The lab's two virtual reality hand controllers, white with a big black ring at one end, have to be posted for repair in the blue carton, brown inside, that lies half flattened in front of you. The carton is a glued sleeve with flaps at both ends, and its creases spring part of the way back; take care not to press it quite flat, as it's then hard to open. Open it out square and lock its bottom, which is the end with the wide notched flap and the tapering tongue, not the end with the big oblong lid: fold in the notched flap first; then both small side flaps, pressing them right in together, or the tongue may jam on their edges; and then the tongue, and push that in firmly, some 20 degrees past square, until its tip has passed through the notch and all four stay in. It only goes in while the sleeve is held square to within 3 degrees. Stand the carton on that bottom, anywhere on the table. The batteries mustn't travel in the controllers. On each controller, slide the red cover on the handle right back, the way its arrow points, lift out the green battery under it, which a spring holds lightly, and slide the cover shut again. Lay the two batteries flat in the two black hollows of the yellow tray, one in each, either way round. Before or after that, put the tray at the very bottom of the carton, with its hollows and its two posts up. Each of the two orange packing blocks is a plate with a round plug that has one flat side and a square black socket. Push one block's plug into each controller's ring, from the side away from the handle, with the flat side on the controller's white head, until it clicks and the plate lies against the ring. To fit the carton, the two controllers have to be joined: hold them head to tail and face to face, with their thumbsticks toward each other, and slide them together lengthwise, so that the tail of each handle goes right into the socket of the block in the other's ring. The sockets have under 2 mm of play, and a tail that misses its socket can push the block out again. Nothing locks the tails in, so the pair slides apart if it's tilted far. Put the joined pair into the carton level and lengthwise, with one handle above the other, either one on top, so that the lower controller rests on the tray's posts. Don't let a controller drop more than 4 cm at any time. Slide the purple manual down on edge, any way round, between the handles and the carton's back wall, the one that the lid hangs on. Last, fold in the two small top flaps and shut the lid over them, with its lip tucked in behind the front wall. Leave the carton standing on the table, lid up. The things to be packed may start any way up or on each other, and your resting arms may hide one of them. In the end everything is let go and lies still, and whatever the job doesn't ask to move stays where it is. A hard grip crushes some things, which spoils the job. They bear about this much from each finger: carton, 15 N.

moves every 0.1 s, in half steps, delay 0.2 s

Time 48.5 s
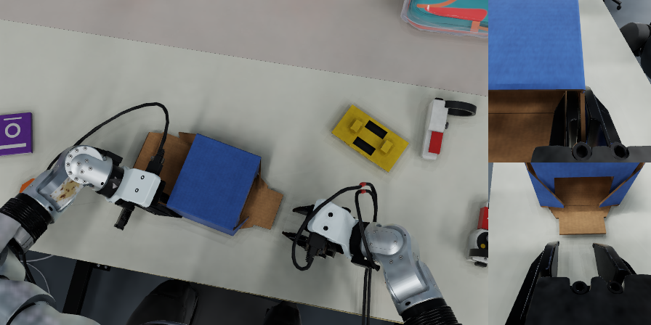C576 R518717278424559529537502593032e561676223 L474720282578555469464498407002e417678259

R484538500502500499495
R472518506
R463506508
R461486509500498500500
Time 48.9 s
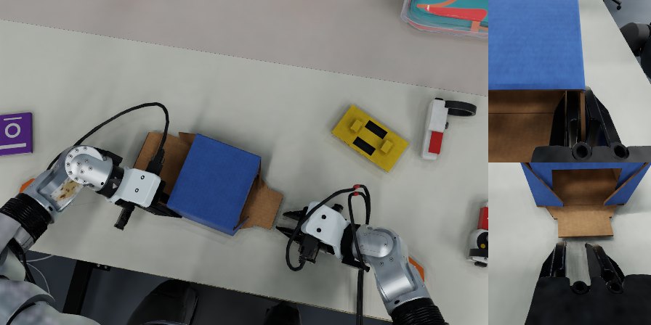C576 R514722279423555531538501592018e559680224 L474720282578555469464498407002e417678259

R461470509502498506500
R465472508503498512500
R467476509504500515500
R472484510506500515500
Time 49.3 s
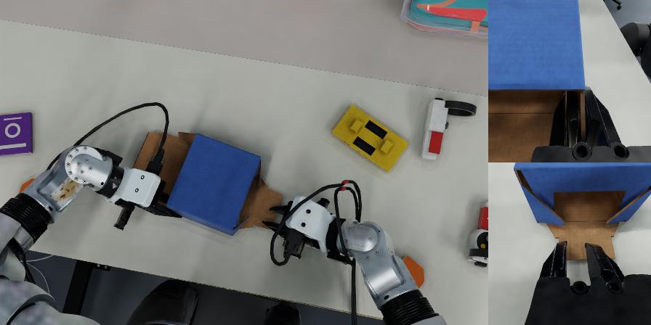C576 R509720281422554531538501593018e558681226 L474720282578555469464498407002e417678259

R479488508506500513500
R487494504503500510500
R488498503502500508500
R484498502503500510500
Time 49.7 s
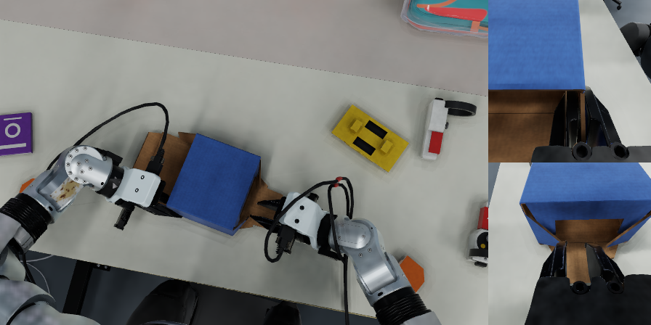C576 R504717283418546533538501593018e556682227 L474720282578555469464498407002e417678259

R482500503505500511500
R483500505506500513500
R488500503504500507500
R494502500
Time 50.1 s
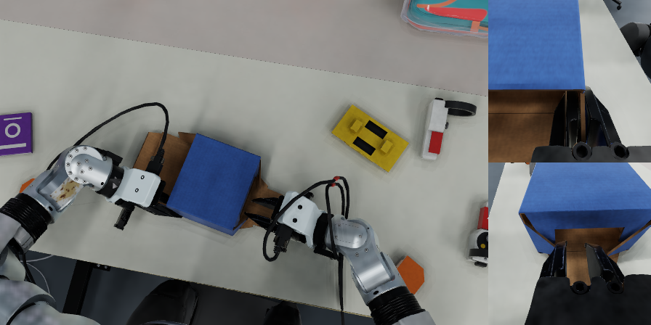C576 R502716284415539535538501592018e555684228 L474720282578555469464498407002e417678259

R497502497
R497502497
R496504495
R496502495
R497502497
hold
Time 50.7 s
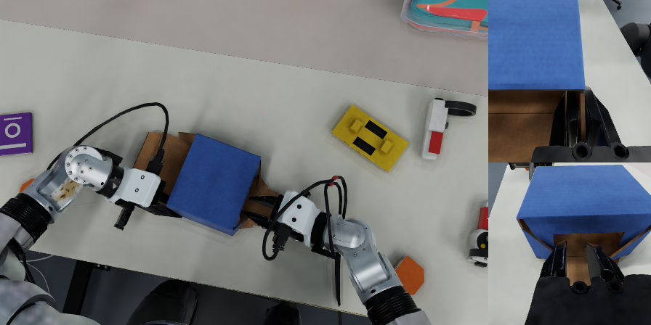C576 R501716284414538535538501592018e554685228 L474720282578555469464498407002e417678259

hold
hold
R526504489495500489500
R550504478489500476500
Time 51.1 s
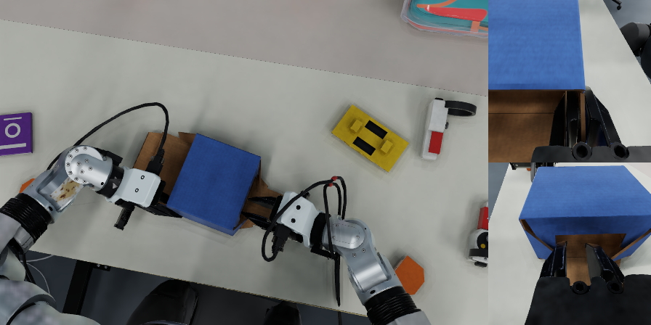C576 R501716284414538535538501593018e554685227 L474720282578555469464498407002e417678259

R559506473489498476500
R547506477491498484500
R539504485495500489500
R526502489496500493500
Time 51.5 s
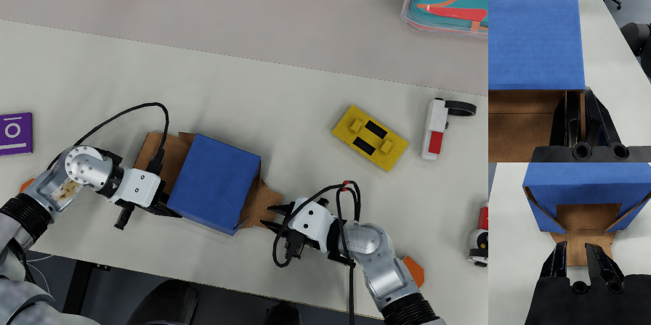C576 R509718280420551532538501593018e558680225 L474720282578555469464498407002e417678259

R519508493
R517514493498500499500
R520516497
R513512496499500496500
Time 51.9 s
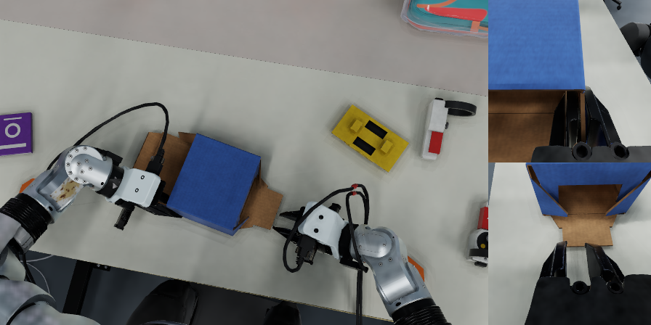C576 R514719278422555531538502593018e560678223 L474720282578555469464498407002e417678259

R508514498
R503516497
R504520499
R502520499
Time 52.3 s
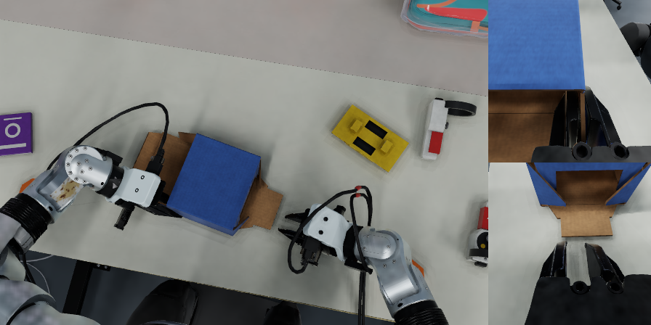C576 R516721278423556530538501593018e559679223 L474720282578555469464498407002e417678259

R502514499
R501508498
R501504498
hold
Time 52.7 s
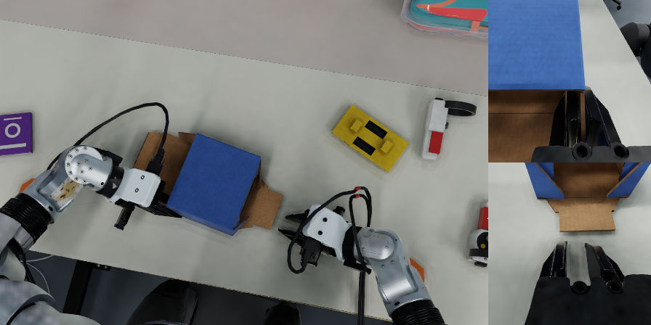C576 R516723278423556531538501593018e559680223 L474720282578555469464498407002e417678259

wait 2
R499506498
R499508498
R500508500
R502510499
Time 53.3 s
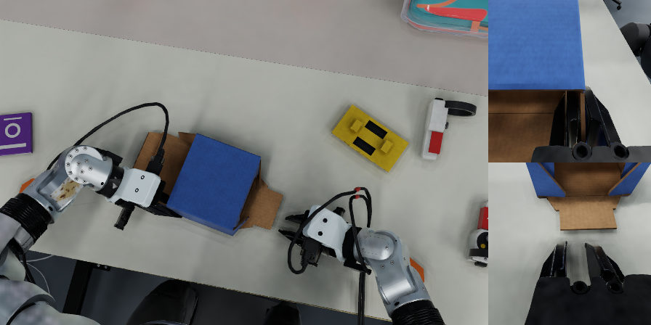C576 R516724278423556530538501593018e559681223 L474720282578555469464498407002e417678259

R500500500500500500500
hold
hold
hold
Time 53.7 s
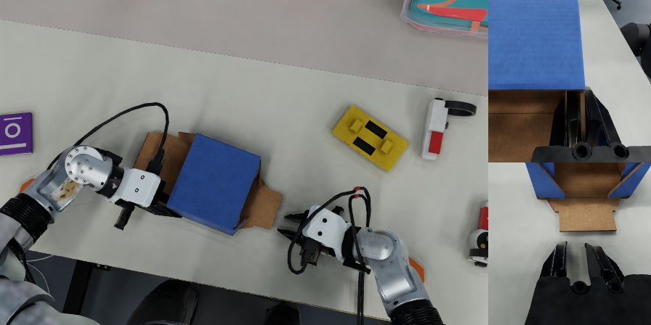C576 R516724278423555531537501593018e558681224 L474720282578555469464498407002e417678259

R491500505
R479500508498502499500
R472500510
R470500510
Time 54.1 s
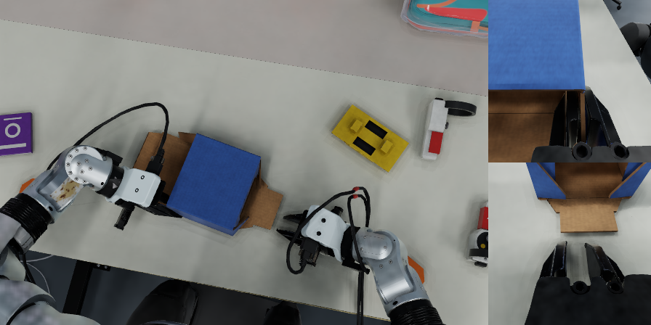C576 R515724278423556530537501593018e558681224 L474720282578555469464498407002e417678259

R479500508
R488500503
R488488503
R485476506501500502500
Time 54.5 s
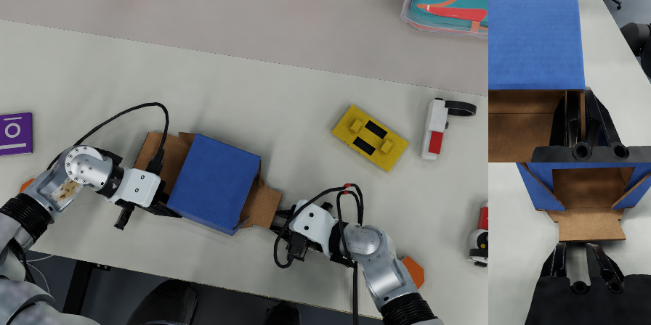C576 R511724280423556531538502592018e557681226 L474720282578555469464498407002e417678259

R477466508504500507500
R475462513506500513500
R477466515508500514500
R479474514508500512500
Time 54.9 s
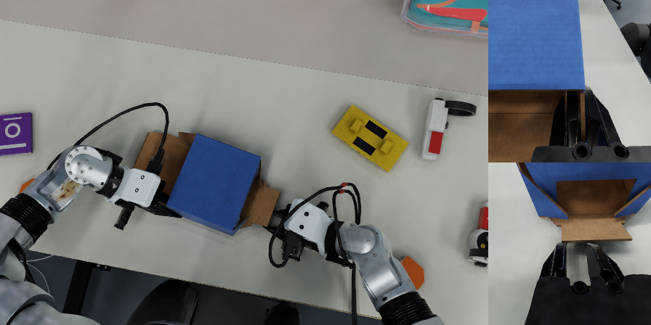C576 R509722280423556530538502593018e557681226 L474720282578555469464498407002e417678259

R479474514508500514500
R478476512508500514500
R482480511506500513500
R488484510505500509500
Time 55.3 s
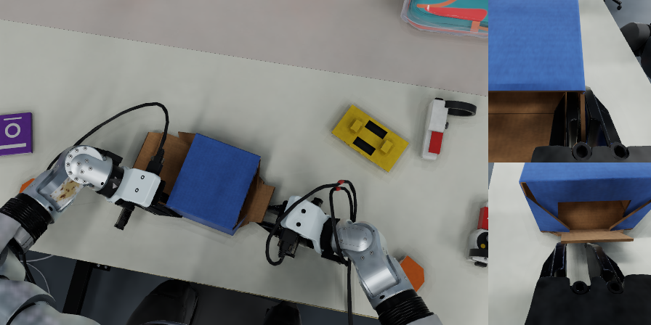C576 R506719281420550532537502593018e557682227 L474720282578555469464498407002e417678259

R492488508504500507500
R495488505504500505500
R495488505
R495488505
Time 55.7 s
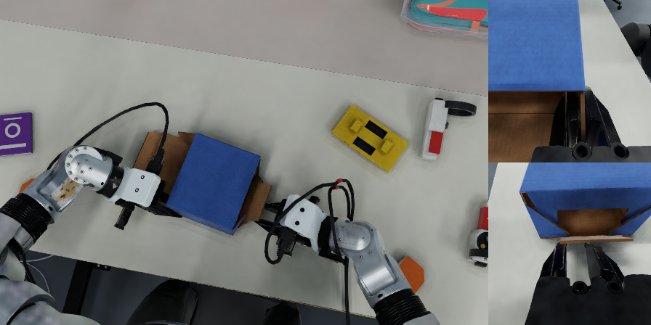C576 R505718282419549532538502593018e556683227 L474720282578555469465498407002e417678259

R495488505
R495488505
R497492503
R497494503
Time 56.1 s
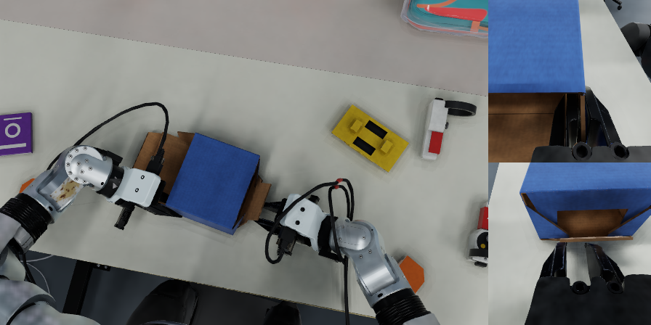C576 R505718282418547532538502593018e556683227 L474720282578555469465498407002e417678259

R497496503
hold
hold
hold
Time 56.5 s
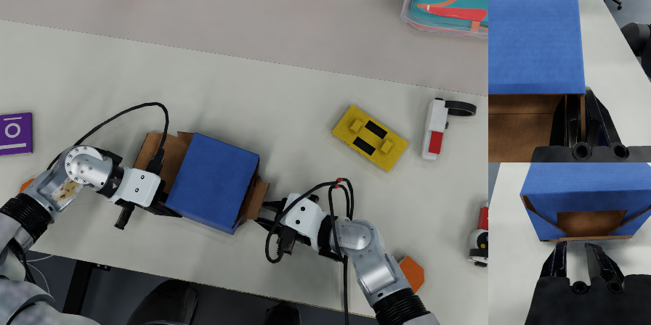C576 R505717282418547532538502593018e556683227 L474720282578555469465498407003e417678259

hold
R489496505504500505500
R481496507505500511500
R483498507505502509500
R489502505502502506500
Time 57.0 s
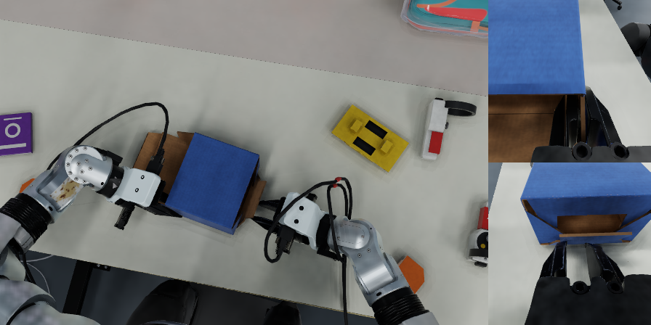C576 R503716283417544533537501593018e556683227 L474720282578555469465498407003e417678259

R488504503
R488506503499500504500
R488506503
R485506504
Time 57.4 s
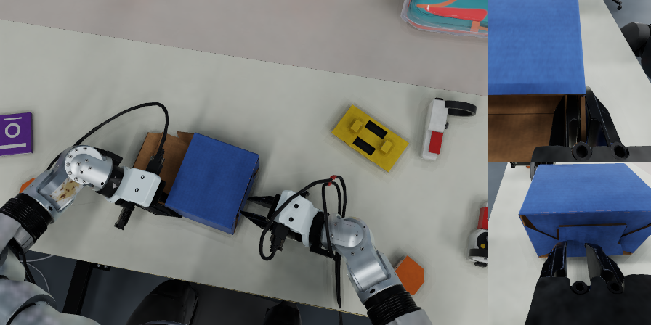C576 R500716284415540534538501593018e554685228 L474720282578555469465498406003e417678259

R484504502
R485504498
R488506495
R490506492
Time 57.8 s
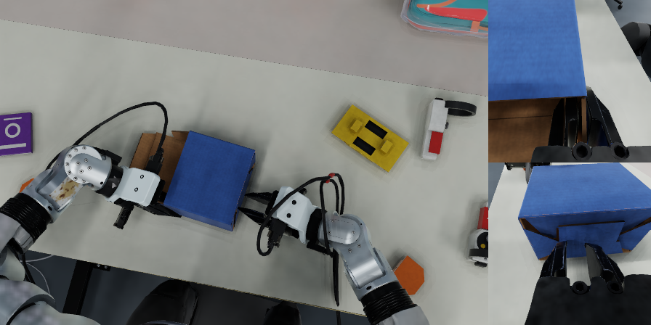C576 R499716286415539535539501592018e553686229 L474720282578555470465498406004e417678259

R490506492
R490504492
R490506492
R490506492
R490506492
R484504496
R481506497
R477506498
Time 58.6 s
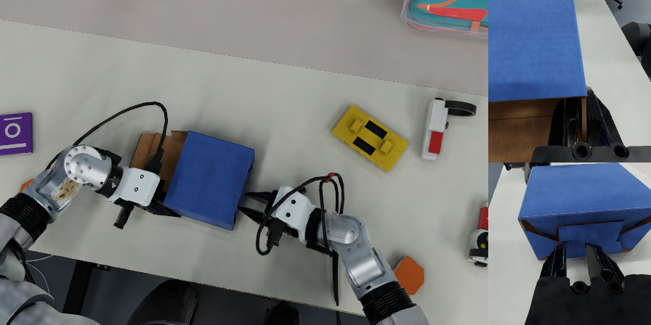C576 R499716286415539535539501592018e553686230 L474720283578555470465498406004e417678259

R477506498
R485506498 L503500497
R495510495
R496510495
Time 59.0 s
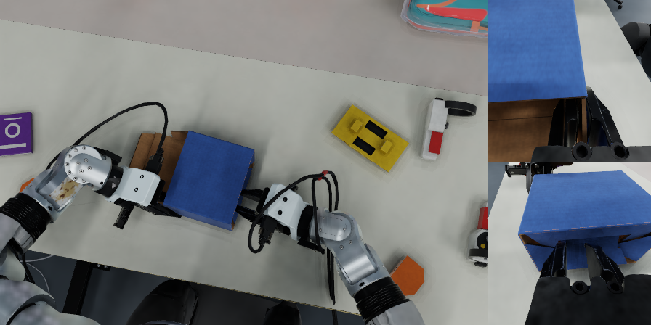C576 R496715287414537535538502592018e552686231 L474720282578555470465498406004e417678259

R496510495
R498512494
R498510492
R498508494
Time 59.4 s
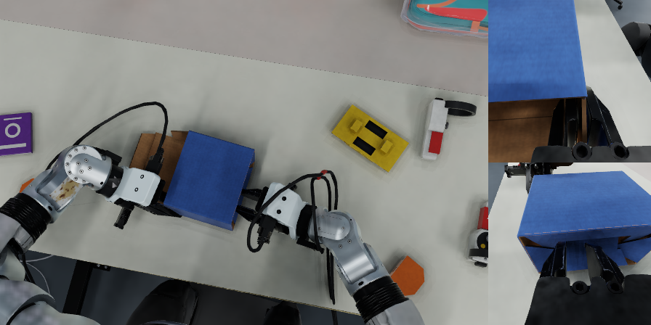C576 R496715287414537535538502592018e551686231 L474720282578555470465498406004e417678259

R498508494
R499506496
R499504498
hold
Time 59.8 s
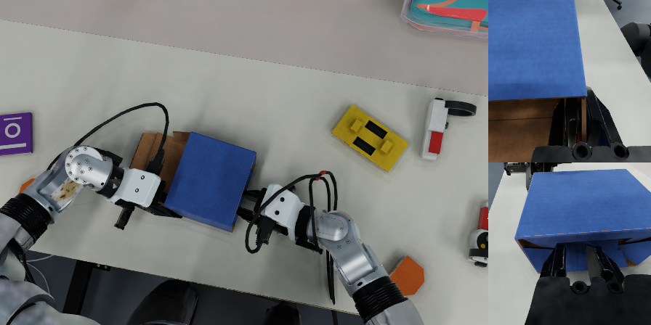C576 R495716286414539534538501593018e551686231 L474720282578555469465498407003e417678259

hold
R505502496
R511502495501498502500
R515502494
R520500497502498499500
R522500498
R523498500499502498500
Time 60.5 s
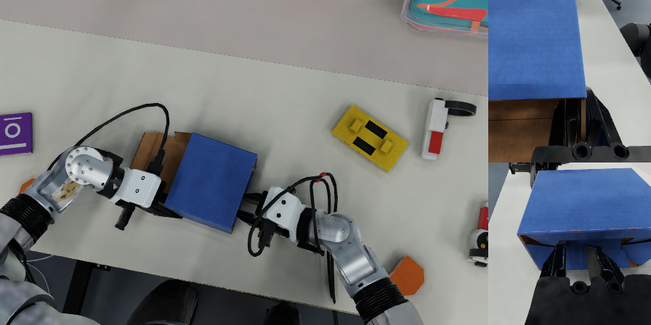C576 R496716285413538532536502593018e552687230 L475720282578554469464498407003e417678259

R523496500499502496500
R523496500
R536488494498502494500
R547482489498502492500
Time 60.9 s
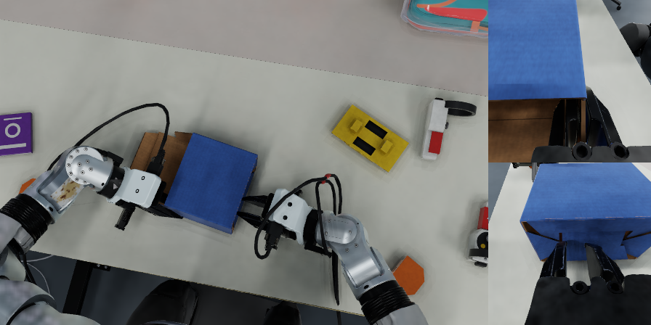C576 R499717284414540531535502594018e553685229 L475720282578554469464498407003e417678259

R539482491498504494500
R531482493499502496500
R532482495499502496500
R536484494496504495500
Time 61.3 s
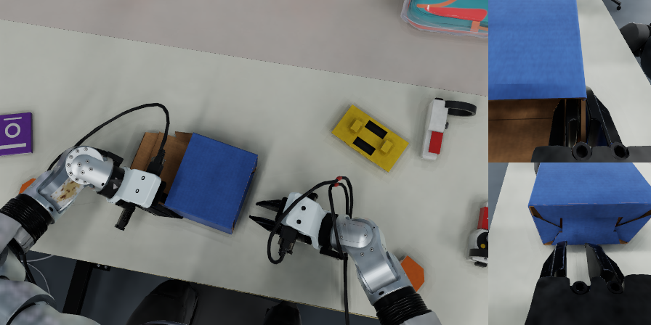C576 R505715282416545530535501594018e557682227 L475720282578554469464498407003e417678259

R528484496499504496500
R524486497499504496500
R522488498
R523488500499502498500
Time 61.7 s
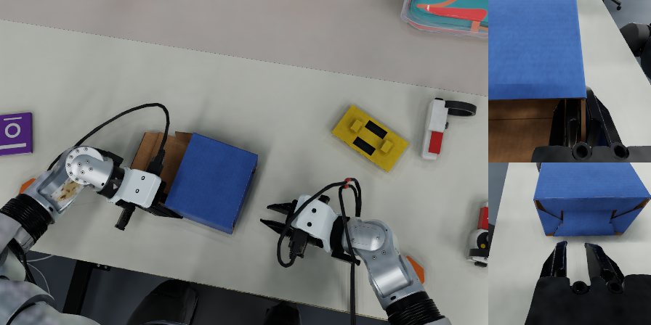C576 R509713280418549530535501594018e559679225 L475720282578554469464498407003e417678259

R523488500499502498500
R523488500499504496500
R519488503
R512490505
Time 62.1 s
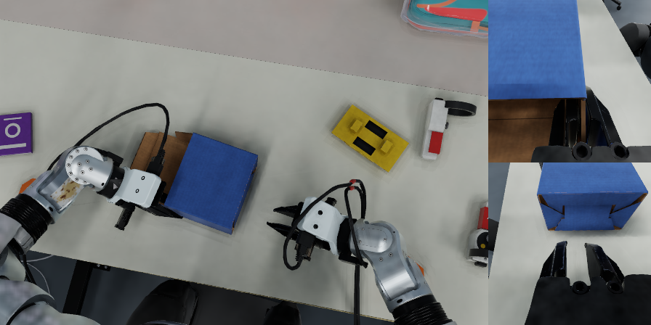C576 R512712279419551529535501594018e560677224 L475720282578554469464498407003e417678259

R510492506
R510492508
R510492506
R510492508
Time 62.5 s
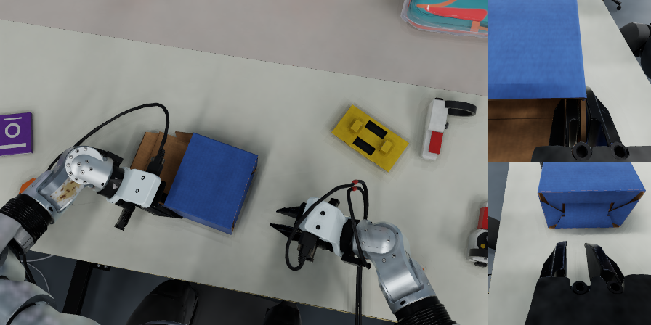C576 R512712279419551529535502594018e561676224 L474720282578554469464498407003e417678259

R506494507
R505498503
R505498503
hold
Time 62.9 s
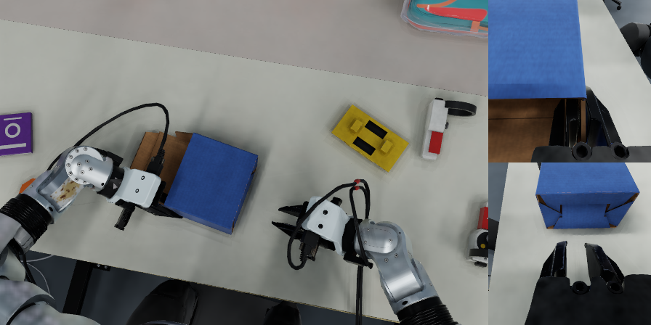C576 R513711279419551530536501593018e561676224 L474720282578554469464498407003e417678259

hold
hold
hold
L502472506504502501500
L503442512507506504500
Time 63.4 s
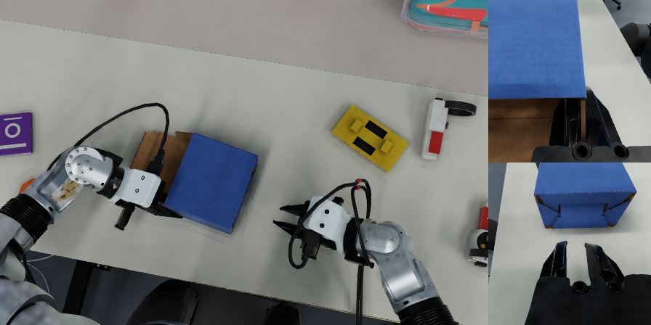C576 R513711279420551531536501593018e561676224 L474720282578554469464498407003e417678259

L508438508507506502500
L514452515514514505500
L513466525522520511500
L513474534531524516500
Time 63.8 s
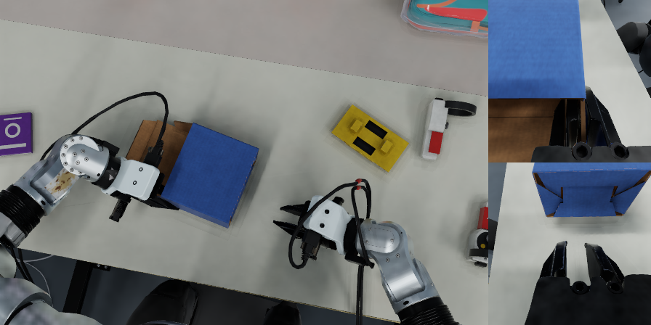C576 R513711279420551531536501593018e561676224 L474713284575559470462500407002e416673261

L508486529531524521500
L507490527531524521500
L506488528531524521500
L505490526531524521500
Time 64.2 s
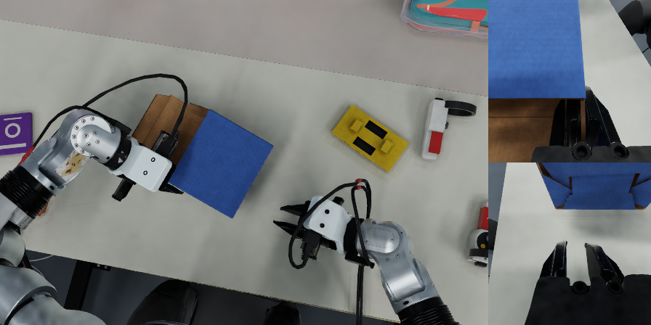C576 R513711279420551531536501593018e561676224 L476707290565570471450512414002e420670266

L507488525533526522500
L507490525533526522500
L506490523533526522500
L506492521533526520500e517470518
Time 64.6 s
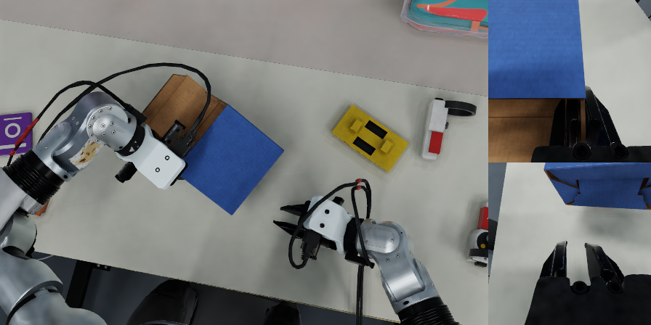C576 R513711279420551531536501593018e561676224 L477704295552583478436520426002e424667271

L506490521533526520500e517466518
L507492519533526520500
L507496517533526520500
L511492516534528520500
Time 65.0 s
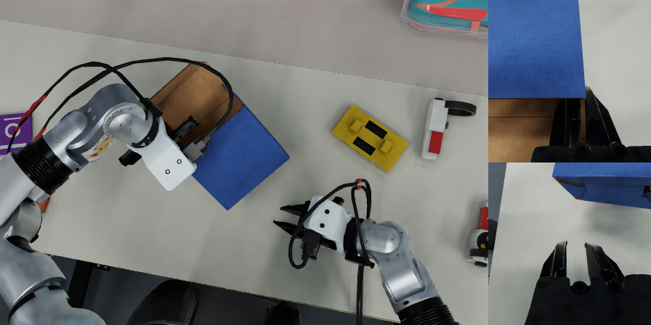C576 R513711279420551531536501593018e561676224 L477702300538592488424524440002e427663274

L509490516535528521500
L510490514535528521500
L508492514535528521500e515472508
L510492512535528521500e512470507
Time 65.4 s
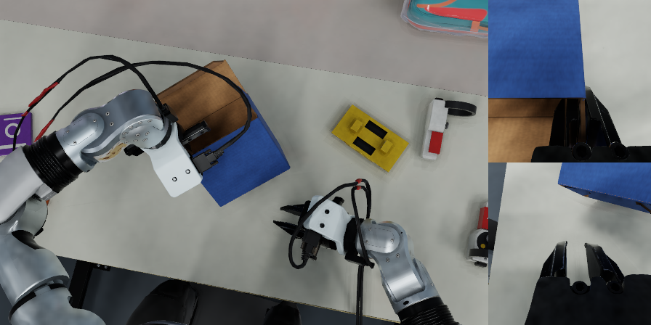C576 R513711279420551531536501593018e561676224 L478701303526597501413524457002e429660276

L507496511533528522500
L507500509533526520500
L509496510534528520500
R492474492500510500494 L510494508532526518500
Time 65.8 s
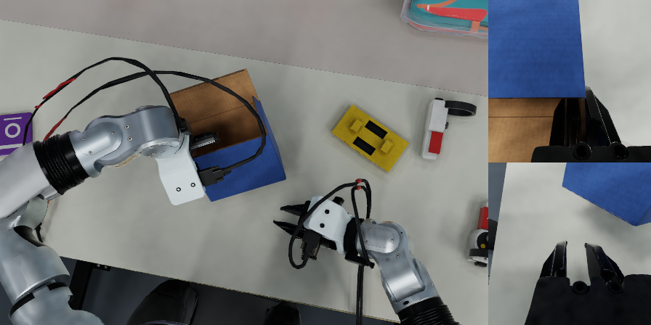C576 R513711279420551531536501593018e561675223 L479700305513597519404518477002e431657277

R485446483498518499494 L510492508529522515500
R476426473498524499500 L510494506527520513500e509482504
R476450480496516501500 L510494506519514509500e507480502
R476450488496520501495 L507498502520516511500
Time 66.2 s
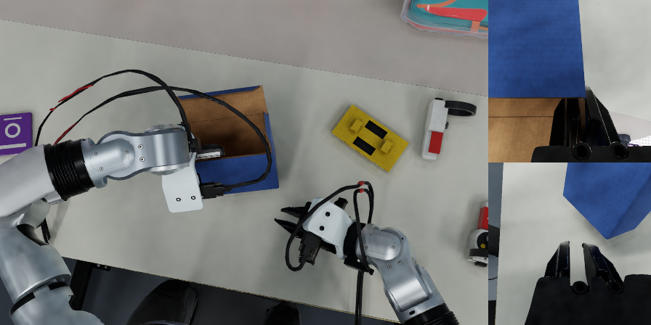C576 R513705278423552537543500590012e563672221 L479700306508595532401511491002e432656277

R477442500496528499495 L504502501522518513500
R481444499496526499500 L508496500522518513500
R482450509493530498495 L508504500522516511500
R487456522493532498495 L508510498522516511500
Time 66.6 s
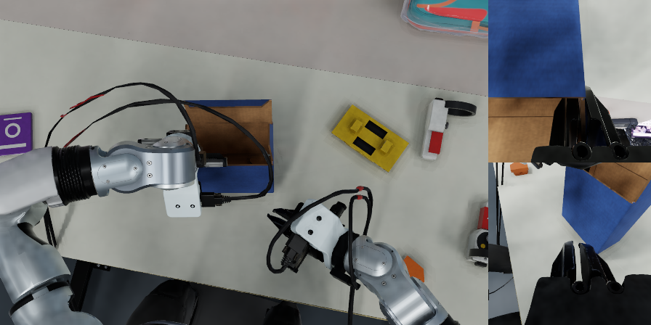C576 R509694278430553548556500583005e565665220 L480700306505591541400505500002e433654278

R487462520493528498500 L508512498519514509500
R493482521491524498500 L508510500512510505500e507496504
R498492523493520498500 L506510500507506502500e507492502
R499500525494516500500 L506508500504504501500
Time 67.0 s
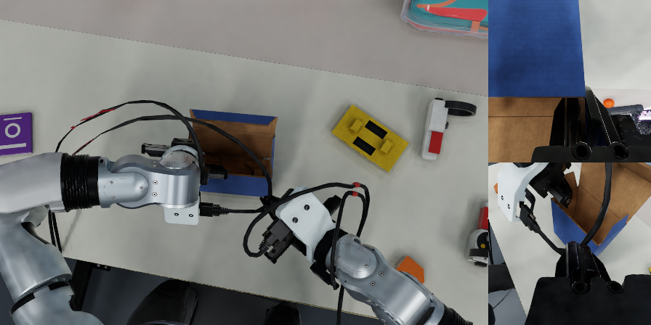C576 R506684282439554559569499572000e565661225 L480702306503587549400499507002e433655278

R504504524493514498500 L504506501
R504502522496512499500 L507504502
R503502520498512499500 L506504500
R503502518498510499500 L506506500
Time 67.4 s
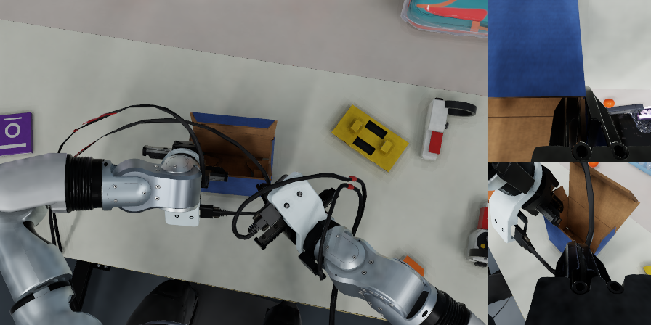C576 R505682286445555563575500566000e563660230 L480703306502586551400498508003e434655278

R500500516498510499500 L506506500
R502500516498508499500 L506506498
R501502510496506499500 L506506498
R504504507 L506506498
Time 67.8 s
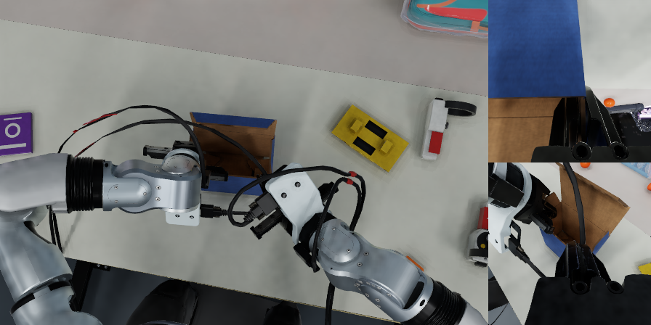C576 R505682288448555565579500562000e562660233 L480704306503586551400499508003e434655278

R501506504 L506506498
R501506504 L505506496
R501504504 L503504497e504492501
R501504502 L501504498e502492501
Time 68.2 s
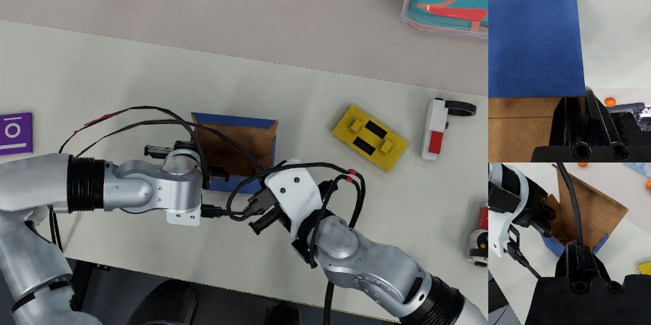C576 R505681289450556566580501561000e562660234 L480704306503585552400499508003e434655278

R502502501 L501504498
hold
hold
R498506532499494496500
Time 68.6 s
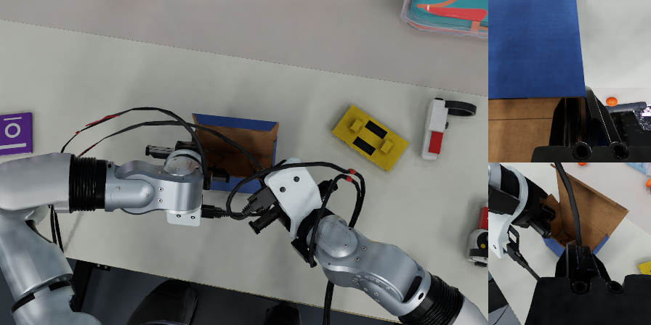C576 R505682289450557566580501560000e561660235 L481704306503585552400498509003e435655278

R496512559496490495500
R502514568496490493500
R511518570494494493500
R511518576494492493500
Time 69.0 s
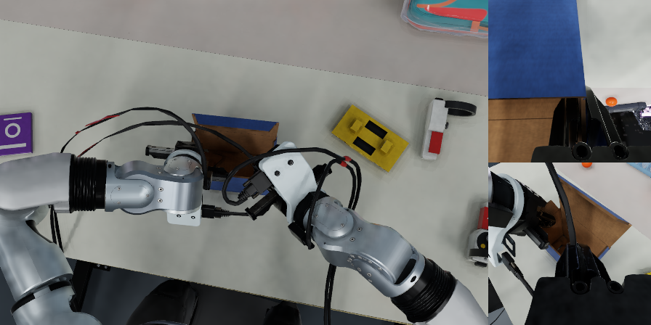C576 R503682295447558562576501564000e559660239 L481704306503585552400498509003e435655278

R509514564496494493500
R517518562498500492500
R515518562
R512524565501502496500
